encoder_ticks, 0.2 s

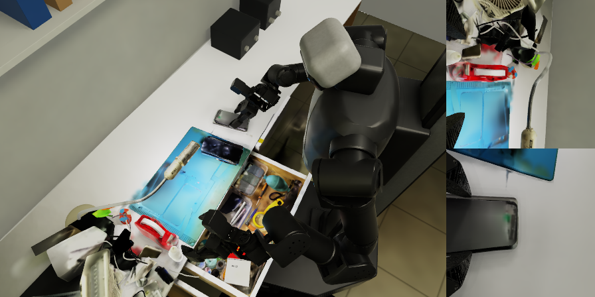R joints 10 -37 15 -119 -70 46 -49, 379 -246 18, 54 -4 -84, -7 -100 0, 71. L joints 20 10 30 -155 -15 75 -55, 371 349 240, 79 -19 -59, -24 -97 -2, 92. Camera 189 646 1261, 13 -50 -85, -97 -25 0
2162,1628,2216,691,1253,2572,1491,71,2276,2161,2386,289,1882,2897,1418,92

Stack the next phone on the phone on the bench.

2160,1625,2208,682,1235,2585,1477,92,2276,2161,2386,289,1882,2897,1418,92
